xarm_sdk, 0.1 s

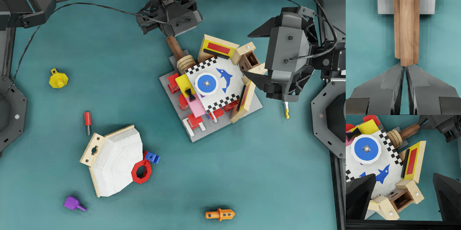R 74 -147 254, 35 59 -73, 93 -10 36, 63. L 231 5 29, -23 -12 -97, -46 89 0, 0. Camera -158 14 784, 21 -3 -98, 0 -100 3
right.set_servo_cartesian([74.5, -147.2, 253.8, 153.7, -35.4, 100.1])
right.set_gripper_position(752)
left.set_servo_cartesian([231.4, 4.7, 28.8, 180.0, -14.8, -152.5])
left.set_gripper_position(0)

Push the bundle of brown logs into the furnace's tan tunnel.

right.set_servo_cartesian([74.5, -147.1, 254.0, 153.7, -35.4, 100.1])
left.set_servo_cartesian([220.3, -3.9, 44.9, 181.6, -15.0, -152.9])
